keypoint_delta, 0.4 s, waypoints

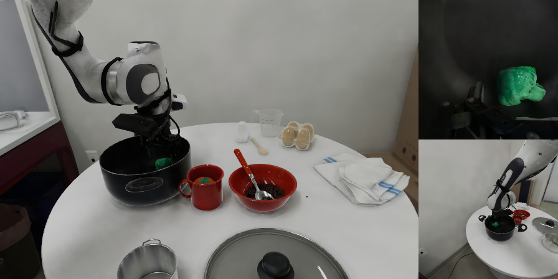R -161 389 708, 0 100 5, -83 -3 56, 80. Camera 429, -3 42 91, 100 6 0

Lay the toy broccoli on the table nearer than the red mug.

R501516504496500509503498503
